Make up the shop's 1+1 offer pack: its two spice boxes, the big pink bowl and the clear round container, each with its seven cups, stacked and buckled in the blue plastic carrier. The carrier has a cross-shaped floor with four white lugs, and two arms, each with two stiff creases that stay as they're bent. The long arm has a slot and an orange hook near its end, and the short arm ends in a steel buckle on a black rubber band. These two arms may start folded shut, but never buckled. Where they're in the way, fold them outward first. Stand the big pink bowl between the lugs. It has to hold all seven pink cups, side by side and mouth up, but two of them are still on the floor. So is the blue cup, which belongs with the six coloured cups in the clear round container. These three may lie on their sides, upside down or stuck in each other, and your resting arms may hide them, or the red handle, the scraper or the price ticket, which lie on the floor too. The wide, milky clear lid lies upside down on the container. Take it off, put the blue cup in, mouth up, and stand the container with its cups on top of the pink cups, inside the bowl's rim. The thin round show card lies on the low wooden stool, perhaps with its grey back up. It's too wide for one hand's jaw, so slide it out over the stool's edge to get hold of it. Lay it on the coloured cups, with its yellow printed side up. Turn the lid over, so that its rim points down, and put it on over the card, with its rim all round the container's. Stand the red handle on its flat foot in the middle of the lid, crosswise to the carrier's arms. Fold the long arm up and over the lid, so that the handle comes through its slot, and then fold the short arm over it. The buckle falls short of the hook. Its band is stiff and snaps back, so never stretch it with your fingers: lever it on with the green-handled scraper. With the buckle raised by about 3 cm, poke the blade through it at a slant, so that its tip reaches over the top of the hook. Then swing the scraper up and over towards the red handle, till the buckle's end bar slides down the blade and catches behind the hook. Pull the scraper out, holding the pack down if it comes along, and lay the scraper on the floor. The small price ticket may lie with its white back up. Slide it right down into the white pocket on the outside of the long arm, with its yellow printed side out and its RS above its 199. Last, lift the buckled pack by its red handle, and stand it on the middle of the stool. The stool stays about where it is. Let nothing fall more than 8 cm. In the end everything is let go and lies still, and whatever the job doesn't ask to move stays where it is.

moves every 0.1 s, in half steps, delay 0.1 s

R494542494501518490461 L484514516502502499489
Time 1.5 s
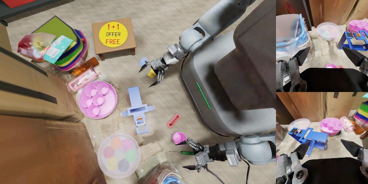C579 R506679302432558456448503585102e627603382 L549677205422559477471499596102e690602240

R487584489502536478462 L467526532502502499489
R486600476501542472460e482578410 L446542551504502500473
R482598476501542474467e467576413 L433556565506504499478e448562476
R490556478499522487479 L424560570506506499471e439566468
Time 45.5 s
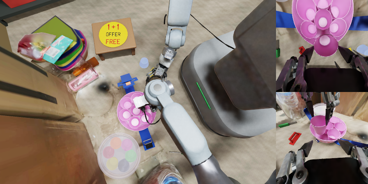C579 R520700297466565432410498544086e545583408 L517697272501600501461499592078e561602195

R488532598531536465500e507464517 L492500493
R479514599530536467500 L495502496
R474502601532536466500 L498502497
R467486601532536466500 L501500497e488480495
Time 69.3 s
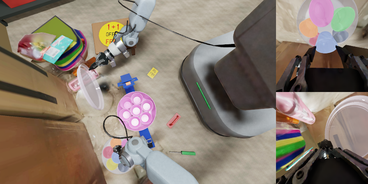C579 R427683319420522445545461419002e525589392 L471706196463588470562500422065e564589180

R488504520
R494498506
R496496500
R497496502
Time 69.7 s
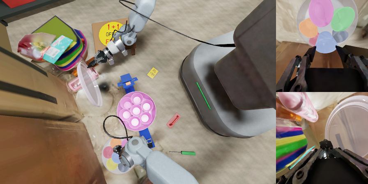C579 R425685322419520445546463419002e526592391 L471706196463588470562500422065e564589180

R498496501
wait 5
L500524496503500496500
L498544492503500494500
L500538491
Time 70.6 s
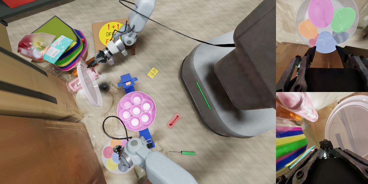C579 R425684322419520445546463419002e526592391 L471709196464589471562500421065e563590181

L500530496
L498528501
L499528503
L498522501
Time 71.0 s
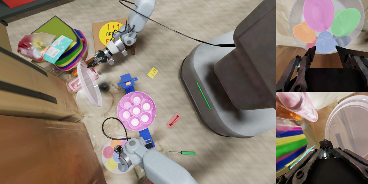C579 R425684322419520445546463419002e526592391 L471715195466590472562499422065e563593184

L500516500
L498514501
L497514504
L499514503
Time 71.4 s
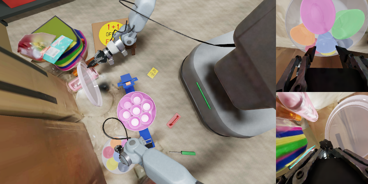C579 R425684322419520445546463419001e526592391 L472718195466589471562499422065e562595186

L499516503
L498510501
L497504502501502497514
L497500502502502499514
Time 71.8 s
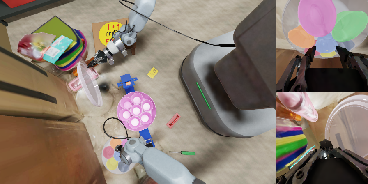C579 R425684322419520445546463419001e526592391 L472721195466590472562499422067e562596188

L494496501501500502510e505508502
L496496500e505508502
L500500504
hold
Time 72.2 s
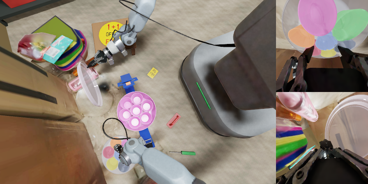C579 R425684322419520445546463419001e526592391 L471720195466590472562499422078e562597188

hold
hold
hold
hold
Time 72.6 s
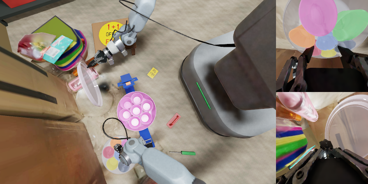C579 R425684322419520445546463419001e526592391 L471720195466590472562499422078e563597188

hold
hold
R504482503492510491499 L502486499
R509464504486520483499 L502472499
R519436494477528476499 L511460491506496499489
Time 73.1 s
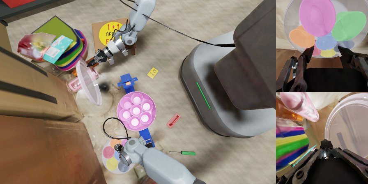C579 R425682324416522450539459417001e527590394 L472719195466590472562499421078e564596186

R527422487472534470499e534448552 L525458484512492498489
R536418482468534467499e537452550 L552474462522486495467
R542424486467536466499 L571490456533482493472
R552444487471534468499 L580496446535480492463
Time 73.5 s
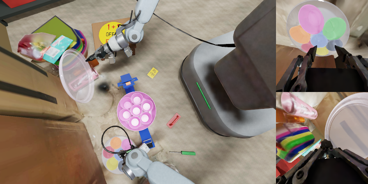C579 R429668326411534468505439421001e533579403 L480713190472594482568506427053e571591176

R557454487472532470499 L581498448534480490476
R556474489476526474499 L558506465526486493484
R546482493482520480499 L535514473517490497494
R543494499483520482499 L516512491509494500500e517512497
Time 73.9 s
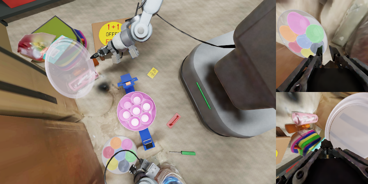C579 R438661326414547482474428435001e538575408 L495714181478598499577516438022e583589166

R543496499484518484499 L508506489
R550498499482522480499
R557500503481526478499e582570500
R565498502477528476499e596582492
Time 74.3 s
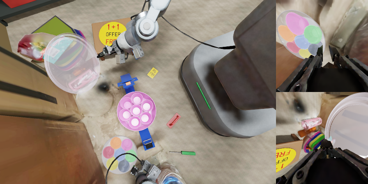C579 R448660327419557489455427449001e549583409 L496715180478598501578518440021e585590166

R573500507476530474499
R581496510480526477499
R589496508484522479499e603556479
R596498508493506488499e605520496
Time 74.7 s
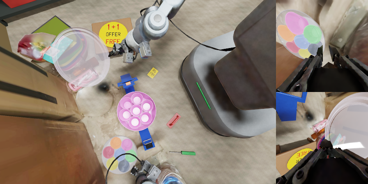C579 R463661329429570496434431470001e568595408 L496715180479598501578518440021e585590166

R601498508501492497499
R607502511510476506499
R611506509518466511499e612420529
R613514514524460514499e614414519
